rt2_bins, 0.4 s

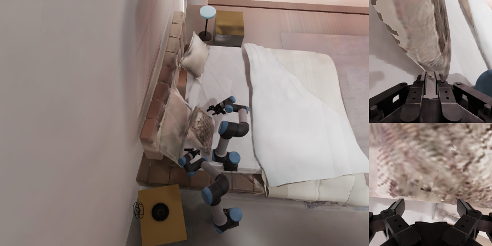R 237 -740 563, 70 20 -69, 70 -2 71, 85. L 347 -311 540, -50 -61 -61, -83 14 53, 14. Camera 441 521 2716, 2 -46 -89, -100 -8 1

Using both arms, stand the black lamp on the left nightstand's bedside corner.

0 105 124 164 128 128 128 0 133 153 149 127 128 128 76
